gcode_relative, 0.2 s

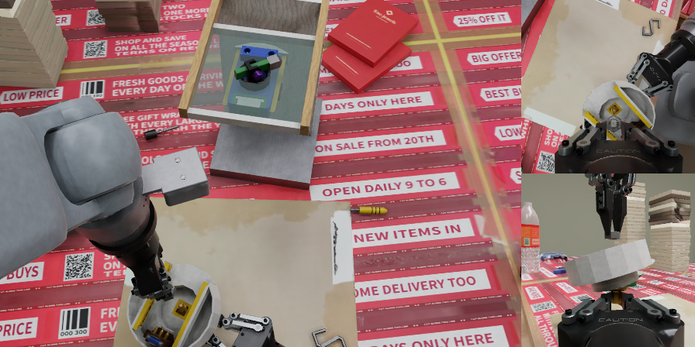R 372 99 62, 58 82 -5, 82 -58 1, 15. L 378 117 156, -3 -9 -100, -97 -24 5, 21. Camera 126 24 840, 51 -6 -86, -11 -99 0

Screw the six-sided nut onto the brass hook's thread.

T1 G91 G1 X0.2 Y2.8 Z0.1 A0.1 B0.0 C-1.3 S0.0
T2 G91 G1 X-0.7 Y-3.0 Z-5.1 A0.7 B1.5 C7.1 S5.5
